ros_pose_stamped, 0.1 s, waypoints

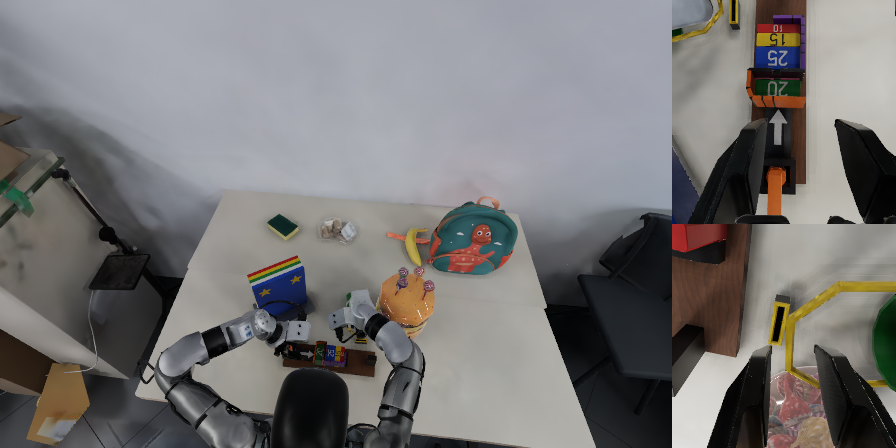R 336 -103 52, -4 -9 -100, 98 19 -5, 24. L 245 56 122, -2 -60 -80, -100 2 1, 40. Camera -78 -38 1030, 64 3 -77, 8 -100 3
right_pose: {position: {x: 0.3355, y: -0.1028, z: 0.0524}, orientation: {x: 0.635, y: 0.771, z: -0.044, w: 0.013}}
right_gripper: {position: 0.0235}
left_pose: {position: {x: 0.2451, y: 0.0556, z: 0.1220}, orientation: {x: 0.666, y: -0.676, z: 0.219, w: 0.227}}
left_gripper: {position: 0.0404}

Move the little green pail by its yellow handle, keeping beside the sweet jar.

right_pose: {position: {x: 0.3335, y: -0.1041, z: 0.0384}, orientation: {x: 0.632, y: 0.773, z: -0.047, w: 0.013}}
right_gripper: {position: 0.0245}
left_pose: {position: {x: 0.2450, y: 0.0552, z: 0.1226}, orientation: {x: 0.663, y: -0.678, z: 0.224, w: 0.226}}
left_gripper: {position: 0.0402}
